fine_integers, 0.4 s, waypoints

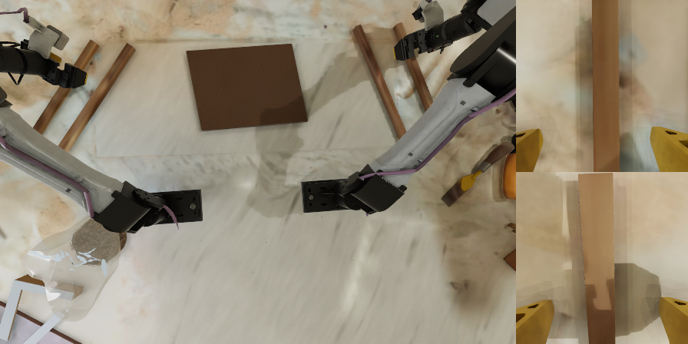R 435 -534 20, 25 6 -97, 28 -96 1, 81. L 423 508 28, 36 -21 -91, -56 -83 -3, 81. Camera 57 3 673, 3 -4 -100, -7 -100 4
43450,-53359,2029,-30556,-4464,-3990,8097,42287,50814,2783,28502,-8831,6286,8146

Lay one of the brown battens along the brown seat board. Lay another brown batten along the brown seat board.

43450,-53359,2029,-30556,-4464,-3990,3043,41879,50333,2440,28202,-8671,6217,2998
